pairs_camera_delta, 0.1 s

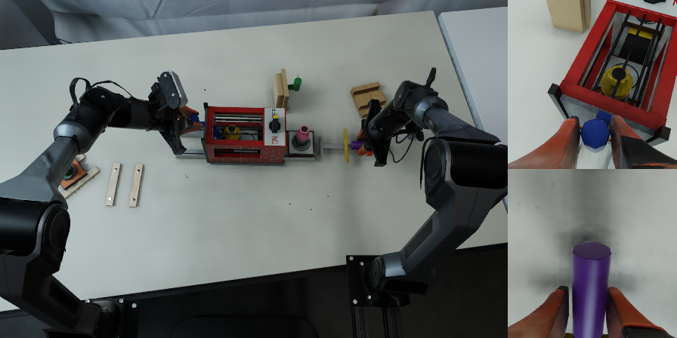R 275 -61 907, -16 33 93, -1 94 -34, 22. L -131 -107 804, 64 -1 76, 37 88 -30, 19. Camera 869, 2 -33 -94

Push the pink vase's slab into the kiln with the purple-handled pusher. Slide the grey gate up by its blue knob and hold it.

R: position x=-7 y=-6 z=-6 rotation rx=+0.8 ry=+0.5 rz=+0.2 grip=-11 | L: position x=+0 y=+0 z=+0 grip=-14
